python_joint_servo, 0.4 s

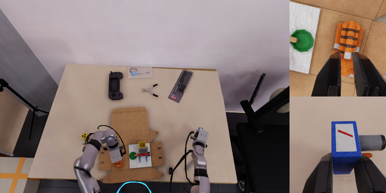R joints -41 -58 20 28 70 26 -16, 410 -345 62, 83 -25 -51, -28 -96 2, 22. L joints -113 51 -122 29 -39 -56 -75, 252 118 96, -34 -14 -93, -34 94 -1, 14. Camera 67 -23 1098, 48 1 -87, 5 -100 2
right.servo_j([-0.711, -1.019, 0.356, 0.490, 1.220, 0.458, -0.276])
right.gripper.move(0.022)
left.servo_j([-1.969, 0.892, -2.133, 0.510, -0.680, -0.983, -1.306])
left.gripper.move(0.014)

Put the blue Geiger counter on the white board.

right.servo_j([-0.428, -1.305, 0.258, 0.165, 1.316, 0.457, 0.013])
right.gripper.move(0.010)
left.servo_j([-1.951, 0.934, -2.174, 0.386, -0.773, -0.685, -1.152])
left.gripper.move(0.016)
